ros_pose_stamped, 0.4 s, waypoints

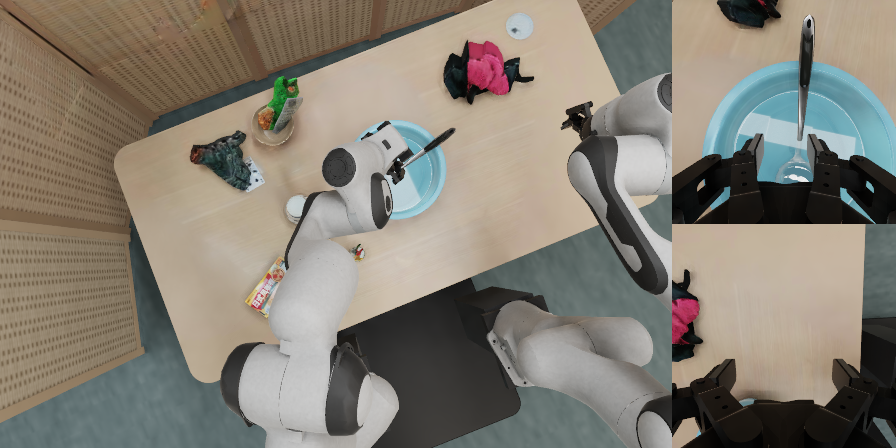R 393 -393 322, 0 -1 -100, -100 0 0, 85. L 522 -50 170, 12 -46 -88, -95 -30 3, 40. Camera 325 154 1329, 7 -2 -100, -32 -95 -1
right_pose: {position: {x: 0.3932, y: -0.3929, z: 0.3216}, orientation: {x: 0.706, y: -0.709, z: 0.003, w: 0.005}}
right_gripper: {position: 0.0849}
left_pose: {position: {x: 0.5220, y: -0.0499, z: 0.1704}, orientation: {x: 0.783, y: -0.572, z: 0.190, w: 0.156}}
left_gripper: {position: 0.0397}

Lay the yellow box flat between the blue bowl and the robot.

left_pose: {position: {x: 0.5193, y: 0.0284, z: 0.1815}, orientation: {x: 0.808, y: -0.562, z: 0.135, w: 0.113}}
left_gripper: {position: 0.0797}
